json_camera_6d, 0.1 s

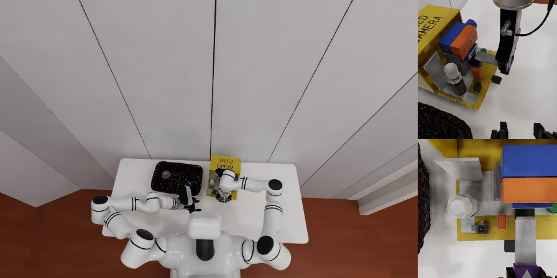R 82 353 1331, -1 52 85, 99 11 -6, 30. L -63 371 1281, 58 28 76, 21 86 -47, 41. Camera 1435, 1 -52 -85
{"right": {"position": [0.082, 0.353, 1.331], "rotation": [0.126, -0.844, 0.521, 0.992, 0.114, -0.055], "gripper": 0.030}, "left": {"position": [-0.063, 0.371, 1.281], "rotation": [0.785, -0.435, -0.441, 0.210, 0.857, -0.471], "gripper": 0.041}}

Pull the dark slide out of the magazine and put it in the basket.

{"right": {"position": [0.080, 0.355, 1.321], "rotation": [0.216, -0.807, 0.550, 0.974, 0.218, -0.062], "gripper": 0.000}, "left": {"position": [-0.062, 0.368, 1.280], "rotation": [0.621, -0.561, -0.548, 0.296, 0.815, -0.498], "gripper": 0.040}}
